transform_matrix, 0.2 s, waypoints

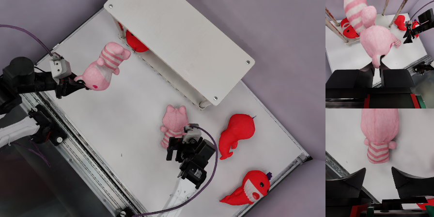R 376 -155 102, 11 50 -86, 72 -64 -28, 84. L 283 243 336, 77 -43 -47, -36 -90 23, 12. Camera 394 -41 1191, 4 5 -100, 75 -66 0
right matrix: 0.685 0.720 0.107 0.376 0.590 -0.635 0.499 -0.155 0.427 -0.279 -0.860 0.102; gripper: 0.084
left matrix: 0.521 -0.361 0.774 0.283 0.013 -0.903 -0.430 0.243 0.854 0.234 -0.466 0.336; gripper: 0.012

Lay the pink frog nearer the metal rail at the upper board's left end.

left matrix: 0.421 -0.470 0.775 0.319 0.220 -0.776 -0.590 0.239 0.880 0.420 -0.224 0.389; gripper: 0.000
